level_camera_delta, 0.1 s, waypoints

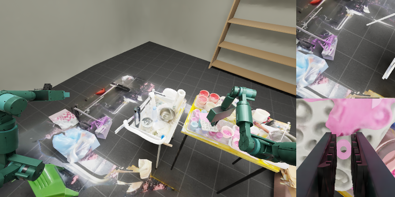R 447 736 498, 0 100 0, 94 0 34, 11. L -472 467 498, 0 67 75, 100 0 1, 80. Base. Camera 825, 0 70 71, 100 0 0

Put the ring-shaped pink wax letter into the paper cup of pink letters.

R501493498498500500495 L500501500500501500500
